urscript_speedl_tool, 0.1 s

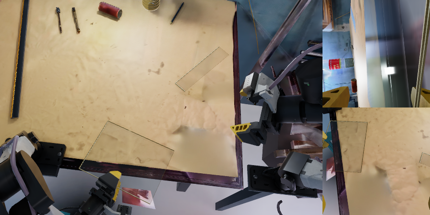R 198 534 261, -72 63 28, 35 -1 94, 93. L -119 799 148, 54 29 79, -13 96 -26, 55. Camera 820, 2 89 45, 100 -2 0

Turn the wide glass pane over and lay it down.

speedl(in_tool([0.000, 0.000, 0.000, 0.00, 0.00, 0.00]), a=5) # right
rq_move(1) # right
speedl(in_tool([-0.003, -0.036, -0.015, 0.03, -0.01, -0.01]), a=5) # left
rq_move(219) # left
